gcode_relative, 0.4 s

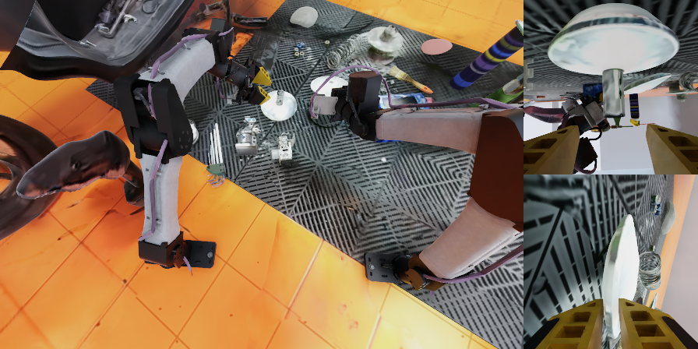R 530 -141 58, 83 12 -54, 53 9 84, 12. L 509 88 103, 2 -84 -54, 100 1 3, 54. Camera 75 64 554, 31 5 -95, 6 -100 -3

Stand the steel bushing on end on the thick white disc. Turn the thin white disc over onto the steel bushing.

T1 G91 G1 X-22.3 Y5.7 Z46.5 A1.1 B-4.8 C2.1 S0.0
T2 G91 G1 X-19.8 Y3.6 Z20.2 A-0.1 B-14.2 C-2.4 S54.5
